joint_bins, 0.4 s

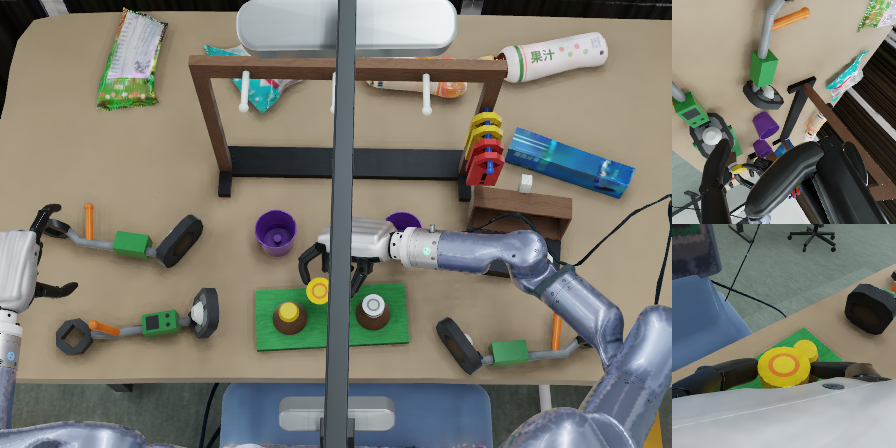R joints 38 -105 57 -66 142 37 120, 305 27 91, -67 53 -52, 59 81 6, 39, tips -12 90 133, -25 117 152, -27 73 96, -43 81 86, -57 79 69. L joints -5 -70 -4 -91 86 89 3, 331 389 179, 50 -63 -59, 83 16 53, 99, tips 29 60 145, 40 150 147, 37 72 86, 53 78 76, 67 77 62. Camera -72 0 1278, 38 0 -93, 1 -100 0

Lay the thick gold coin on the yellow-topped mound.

133 115 128 143 135 130 136 57 128 128 128 128 128 128 128 128 128 128 128 128 128 128 128 128 128 128 128 128 128 128 255 128 128 128 128 128 128 128 128 128 128 128 128 128 128 128
